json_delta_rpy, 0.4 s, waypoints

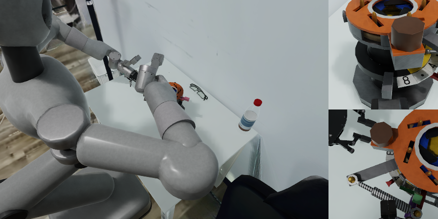R 381 -37 204, 38 41 -83, 64 -77 -9, 0. L 454 75 98, 34 -88 -34, -93 -36 -1, 22. Camera 21 -565 878, 39 49 -78, 78 -63 0

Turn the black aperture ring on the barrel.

{"right": {"position": {"x": -14.2, "y": 2.4, "z": -1.4}, "rotation": {"roll": -3.8, "pitch": -0.2, "yaw": 2.5}}, "left": {"position": {"x": -0.1, "y": -0.1, "z": 0.0}, "rotation": {"roll": 0.0, "pitch": 0.0, "yaw": -0.1}, "grip": 0.30}}
